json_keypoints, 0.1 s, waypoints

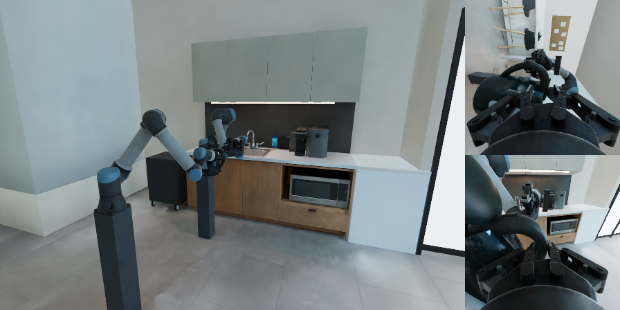R 460 -5 209, 19 93 -31, 98 -21 -2, 22. L 435 92 267, -21 -97 -9, 8 -11 99, 46. Camera 1099 -1557 611, -33 92 -22, 94 34 0
{"right": {"points": [436.5, -116.9, 246.0, 439.0, -0.6, 209.6, 480.5, -9.5, 208.7]}, "left": {"points": [460.0, 209.4, 277.7, 438.0, 88.8, 299.6, 432.6, 96.2, 233.8]}}

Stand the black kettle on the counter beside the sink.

{"right": {"points": [435.3, -117.2, 246.8, 449.3, -3.3, 210.1, 468.9, -7.6, 209.9]}, "left": {"points": [455.7, 195.1, 279.0, 434.0, 74.2, 299.5, 429.1, 82.2, 233.9]}}
